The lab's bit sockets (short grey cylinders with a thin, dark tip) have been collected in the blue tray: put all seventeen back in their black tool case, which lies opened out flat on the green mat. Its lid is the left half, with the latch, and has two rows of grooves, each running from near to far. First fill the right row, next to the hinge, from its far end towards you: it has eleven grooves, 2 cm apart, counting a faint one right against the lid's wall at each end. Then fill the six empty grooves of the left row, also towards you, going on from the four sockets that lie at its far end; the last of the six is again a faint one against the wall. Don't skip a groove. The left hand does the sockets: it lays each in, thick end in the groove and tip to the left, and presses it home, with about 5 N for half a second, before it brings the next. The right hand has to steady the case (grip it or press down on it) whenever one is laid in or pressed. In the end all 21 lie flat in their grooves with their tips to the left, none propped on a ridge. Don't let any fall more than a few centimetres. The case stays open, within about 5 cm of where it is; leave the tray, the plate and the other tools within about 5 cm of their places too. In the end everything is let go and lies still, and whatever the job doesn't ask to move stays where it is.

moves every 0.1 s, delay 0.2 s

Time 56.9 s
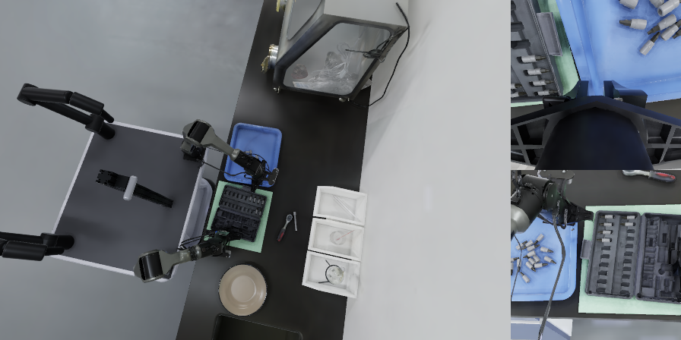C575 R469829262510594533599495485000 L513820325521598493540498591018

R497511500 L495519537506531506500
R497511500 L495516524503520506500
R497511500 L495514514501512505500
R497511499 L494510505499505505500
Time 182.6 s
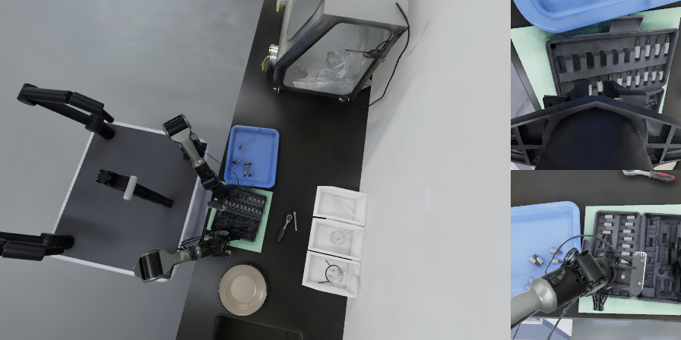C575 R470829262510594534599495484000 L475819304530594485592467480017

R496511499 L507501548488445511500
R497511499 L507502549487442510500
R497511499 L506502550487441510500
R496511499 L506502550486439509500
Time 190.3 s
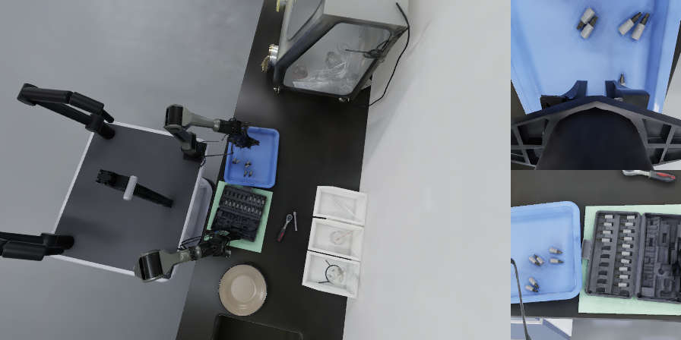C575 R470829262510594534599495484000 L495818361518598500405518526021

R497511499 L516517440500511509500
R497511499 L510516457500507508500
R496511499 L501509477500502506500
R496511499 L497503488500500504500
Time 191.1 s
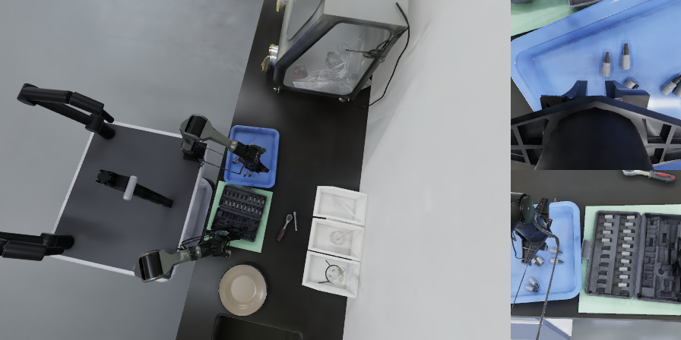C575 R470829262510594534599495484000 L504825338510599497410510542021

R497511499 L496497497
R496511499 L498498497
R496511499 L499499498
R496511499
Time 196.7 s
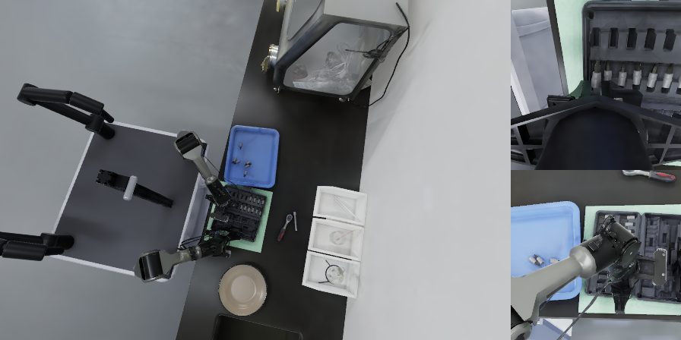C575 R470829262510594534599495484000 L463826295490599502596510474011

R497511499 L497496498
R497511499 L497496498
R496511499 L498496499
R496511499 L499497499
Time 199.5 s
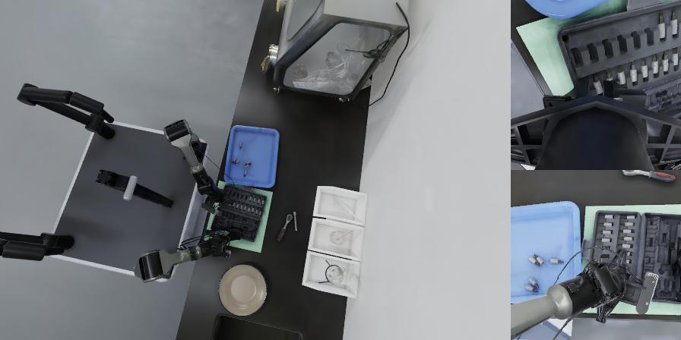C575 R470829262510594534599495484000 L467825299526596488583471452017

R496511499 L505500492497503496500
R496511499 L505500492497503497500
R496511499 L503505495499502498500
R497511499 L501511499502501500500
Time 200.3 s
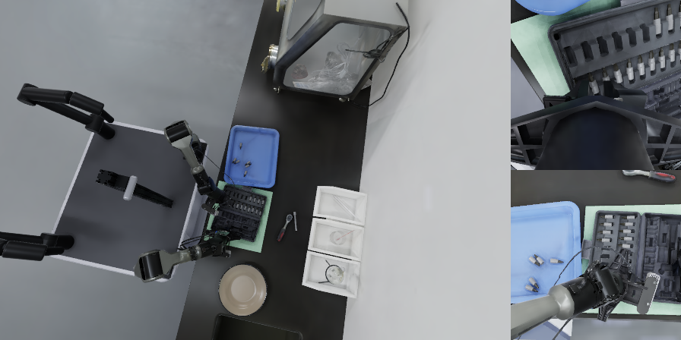C575 R470829262510594534599495484000 L468827297528595487581469450017

R497511499 L500507501
R496511499 L500507501
R496511499 L500507501
R496511499 L500507501
R496511499 L500507501
R497511499 L500506501
R497511499 L500497501
R496511499 L500487501
R496511499 L505477509499499500509
R497511499 L509469516496497499509
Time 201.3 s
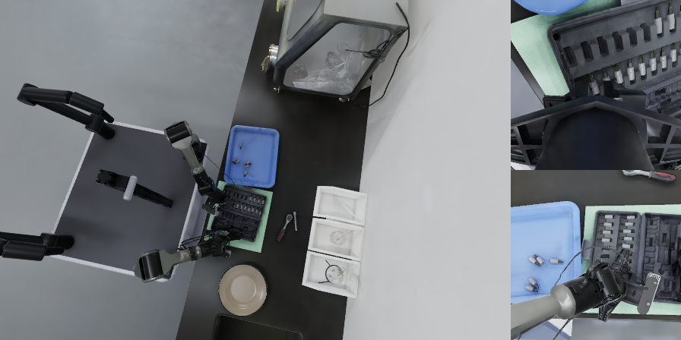C575 R470829262510594534599495484000 L468827297528595487581469449017

R496511499 L522475533498494501505
R496511499 L532488550503490505500
R497511499 L538498562505488508500
R496511499 L539500565504487510500
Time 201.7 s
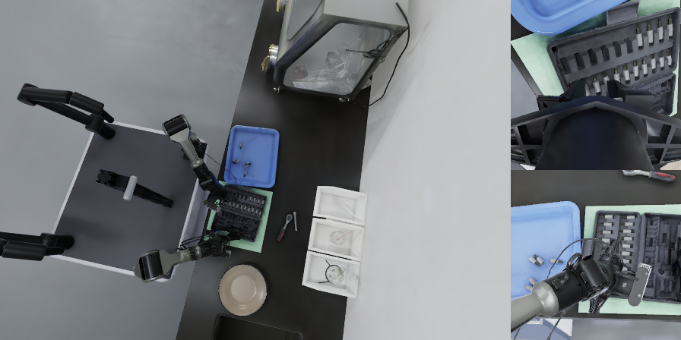C575 R470829262510594534599495484000 L475819305529595487583468454026

R496511499 L538510564504487513500
R496511499 L537519561503487516500
R496511499 L528522546502490515500
R496511499 L517522532501493514500
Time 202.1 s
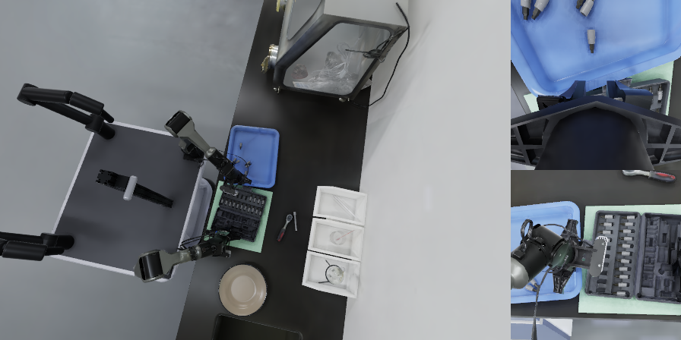C575 R470829262510594534599495484000 L489821327519598495592481467026

R497511499 L506513515500497509500
R496511499 L500506505499498506500
R496511499 L497502501499499504500
R496511499 L496501500499499504500
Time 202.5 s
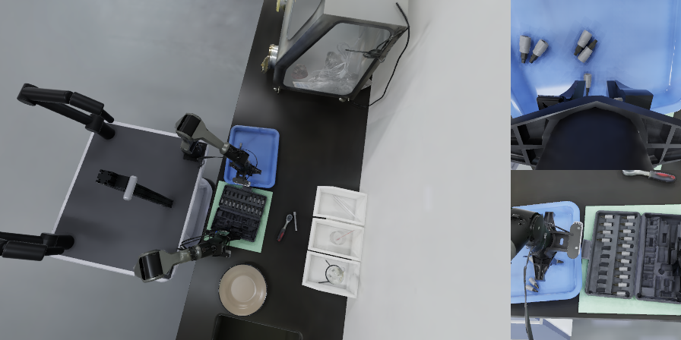C575 R470829262510594534599495484000 L495826334510599497595489472026

R496511499 L495501500500499504500
R497511499 L495500500499498504500
R496511499 L496500500499499503500
R496511499 L498500500
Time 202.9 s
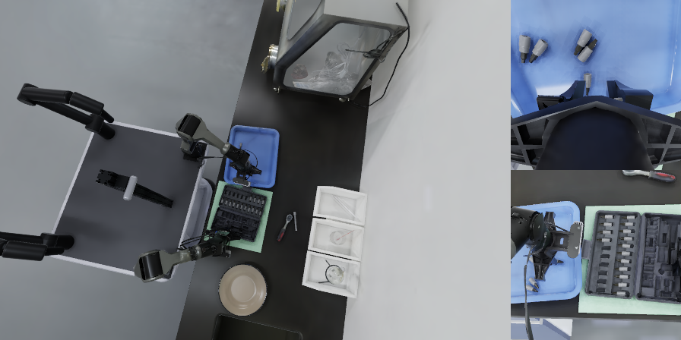C575 R470829262510594534599495484000 L494826334509600497595490472026

R497511499
R496511499
R496511499
R496511499 L498508501502499502500
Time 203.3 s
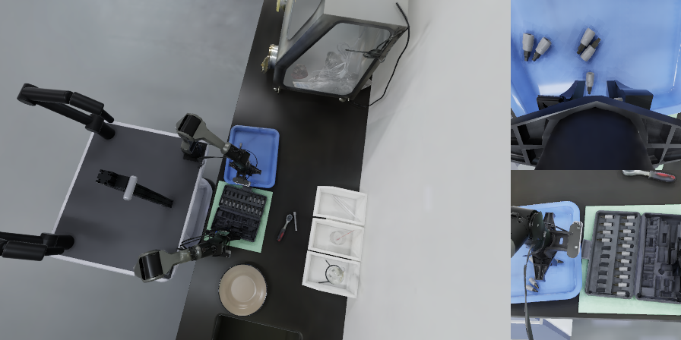C575 R470829262510594534599495484000 L494826334507600496596492473026

R497511499 L496515502503499505500
R496511499 L495518502503500506500
R496511499 L495517503503500505500
R497511499 L496512502502500504500
R497511499 L497509502502500503500
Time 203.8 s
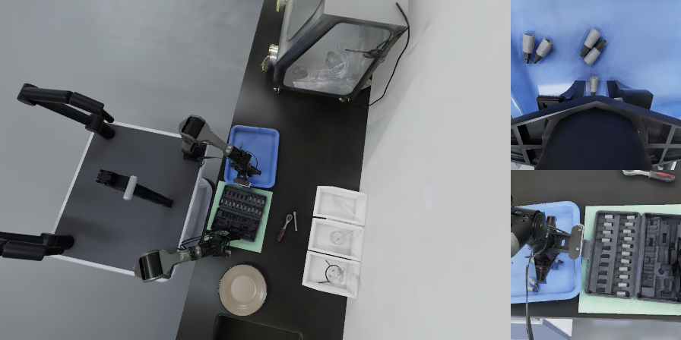C575 R470829262510594534599495484000 L492831335501600499596499473026

R496511499 L498506501
R497511499 L498506501
R496511499 L498505501501500501481
R496511499 L498505501501500501481
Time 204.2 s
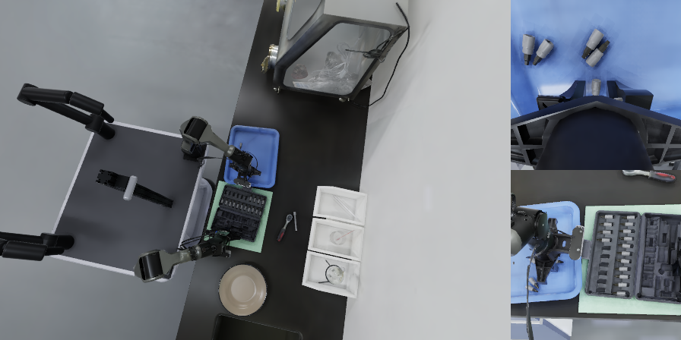C575 R470829262510594534599495484000 L492832335499600500596501473026

R497511499 L498505501501500500492
R497511499 L498505501
R496511499 L498505501
R496511499 L499505501
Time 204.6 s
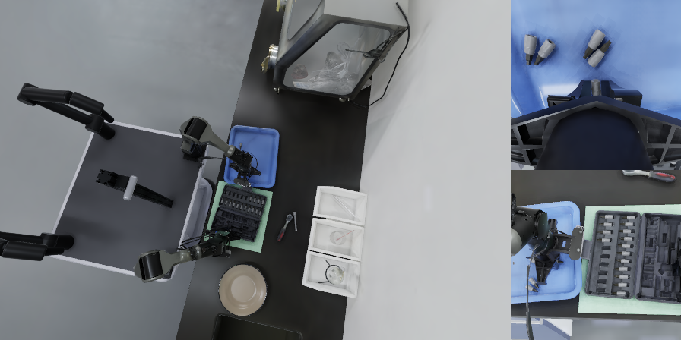C575 R470829262510594534599495484000 L492832335499600500596501473011

R496511499 L499505502
R496511499 L499505502
R496511499 L498505501
R496511499 L498505501
R496511499 L498495501
R497511499 L499485502
R496511499 L500478501499498498500
R496511499 L499473500498496495500
R496511499 L499469496496487492500
R496511499 L499467493495479491500
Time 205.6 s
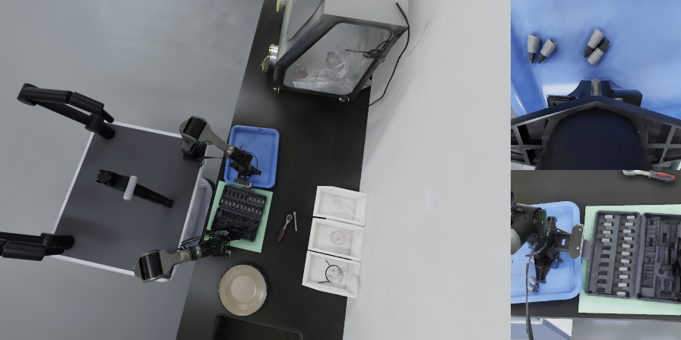C575 R470829262510594534599495484000 L492828335500600499596500474011

R496511499 L499475489495467495500
R496511499 L498483485494460498500
R496511499 L500490481494450500500
R496511499 L501492478494444501500
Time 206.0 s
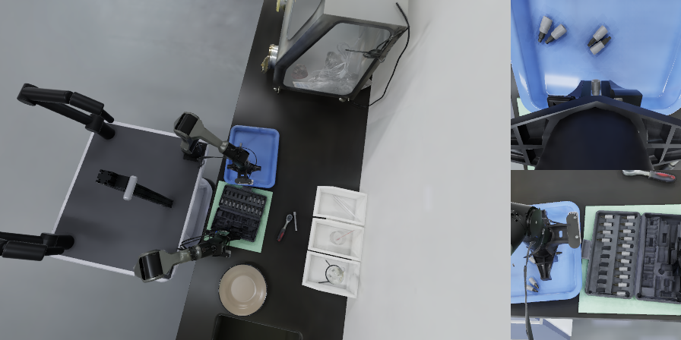C575 R470829262510594534599495484000 L492821333507600496600493500011

R497511499 L502494476493439502500
R496511499 L502497477493438504500
R496511499 L502498477493437504500
R497511499 L502497476493436504500
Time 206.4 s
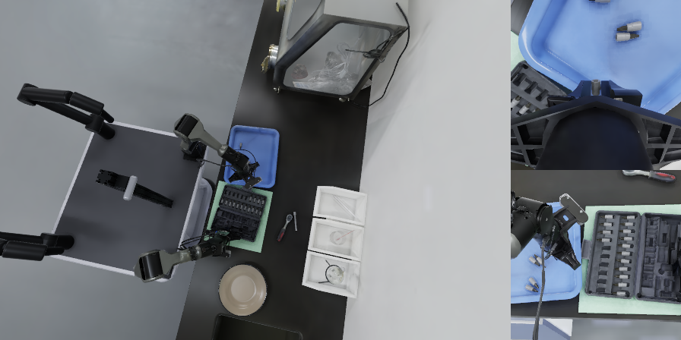C575 R470829262510594534599495484000 L493819326508600495575497566011

R496511499 L502496475493435503500
R496511499 L502496475493435503500
R496511499 L502498475493435504500
R497511499 L502500476494436505500
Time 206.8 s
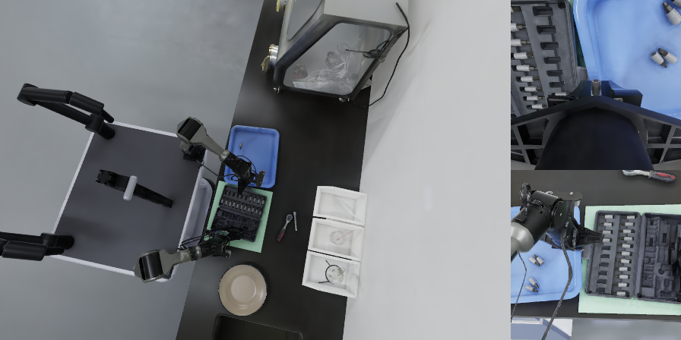C575 R470829262510594534599495484000 L494818319508600495520503598011

R496511499 L502503476495436505500
R496511499 L501505476495437505500
R497511499 L501506478496441505500
R497511499 L501505481497446504500
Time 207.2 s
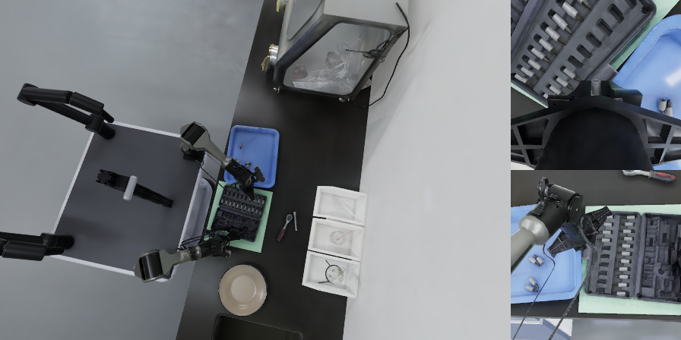C575 R470829262510594534599495484000 L495820311506600495449507586011

R496511499 L500503484498456503500
R496511499 L500501487499465502500
R496511499 L499499492499478501500
R496511499 L499498495500486500500
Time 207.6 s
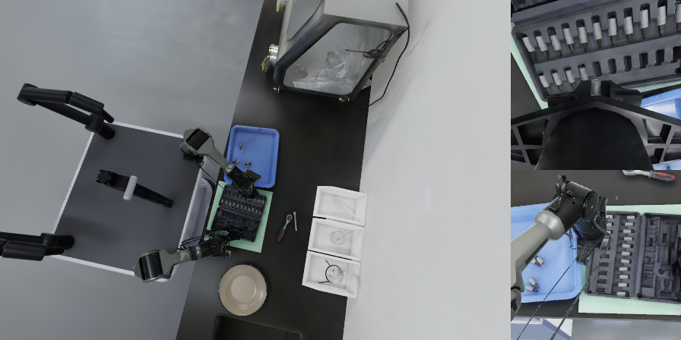C575 R470829262510594534599495484000 L495823305504600496410506543011

R497511499 L498497498500494500500
R497511499 L498496498
R496511499 L498495499
R496511499 L498494500
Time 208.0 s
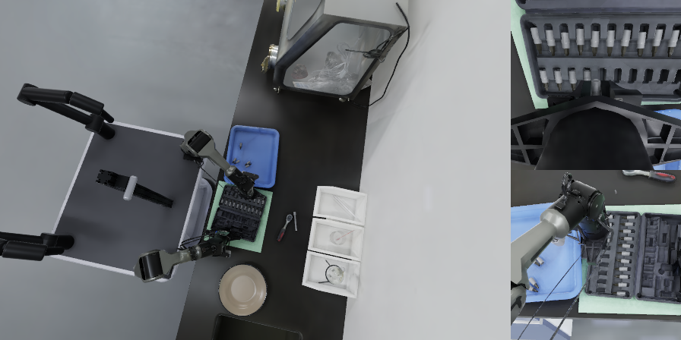C575 R470829262510594534599495484000 L496824303504600496404505528011

R496511499 L498494500
R497511499 L498495500
R496511499 L498495500
R496511499 L499495499
R497511499 L500495500
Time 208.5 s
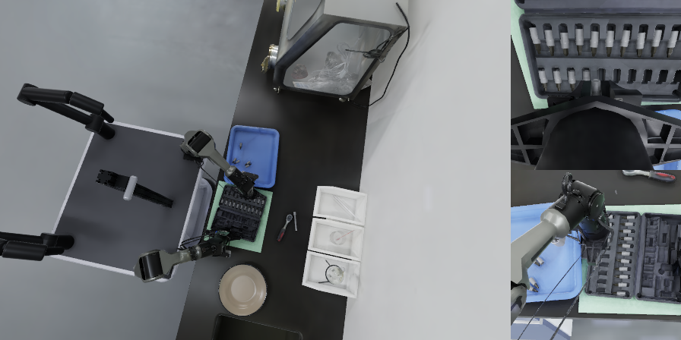C575 R470829262510594534599495484000 L495824303503600496404504527011

R497511499 L500496500
R496511499 L501498501
R496511499 L501499500
R496511499
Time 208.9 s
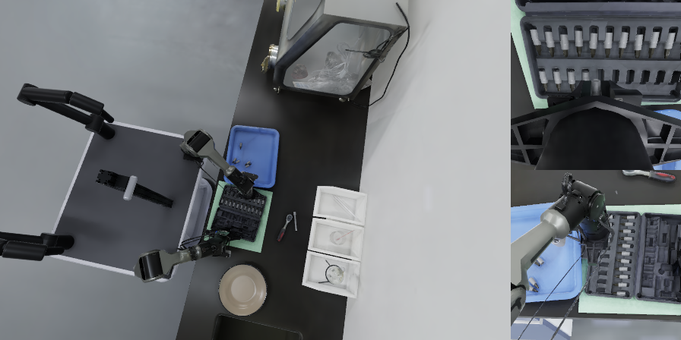C575 R470829262510594534599495484000 L495823303503600496404504527011

R497511499
R497511499 L500507501502500501500
R496511499 L499514502503500503500
R496511499 L498518503504500504500
R497511499 L498521504504500504500
R496511499 L498517503504500503500
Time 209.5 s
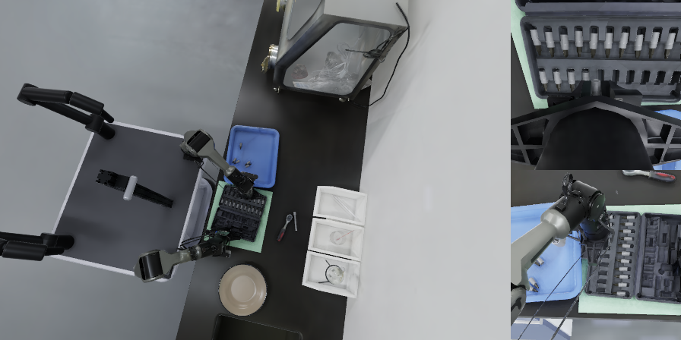C575 R470829262510594534599495484000 L495824303503600497404504527011

R496511499 L498514503503500503500
R496511499 L499510502502500502507
R496511499 L500507502501500501507
R497511499 L501501501501501499500
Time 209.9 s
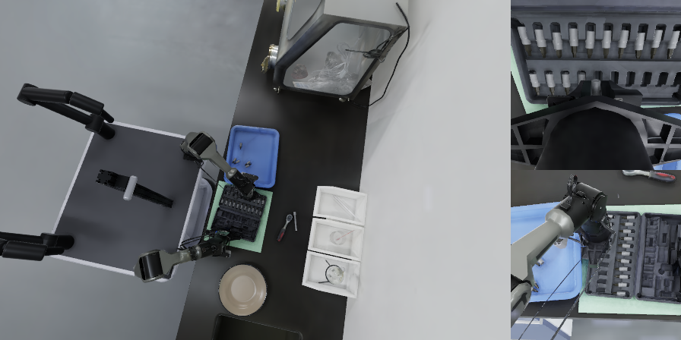C575 R470829262510594534599495484000 L494828304500600499404500527012

R496511499 L501496501500503498500
R496511499 L502496500499505496500
R497511499 L503497499499507494500
R496511499 L507497498497515488500
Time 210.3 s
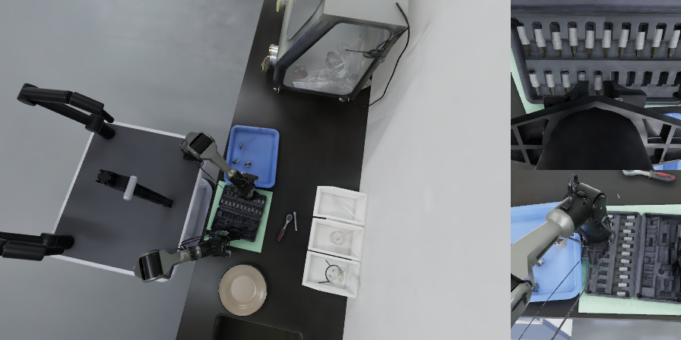C575 R470829262510594534599495484000 L494827304501600499404501528017

R496511499 L510497496496521483500
R496511499 L513496494495526479500
R496511499 L515496493495527478500
R496511499 L513499493497523482500
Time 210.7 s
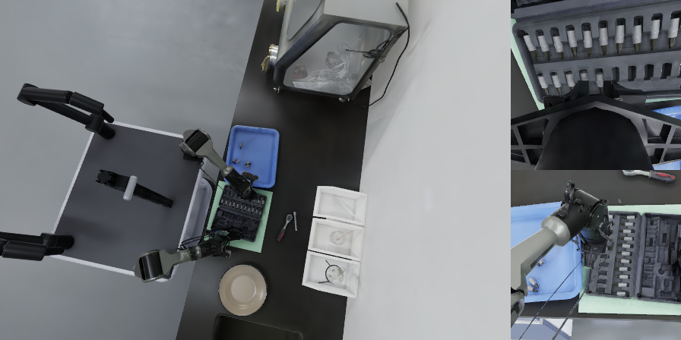C575 R470829262510594534599495484000 L496825303514599494412515545017

R496511499 L512501494498519485500
R496511499 L509501494499512490500
R496511499 L507500495499507493500
R496511499 L506500495498504496500
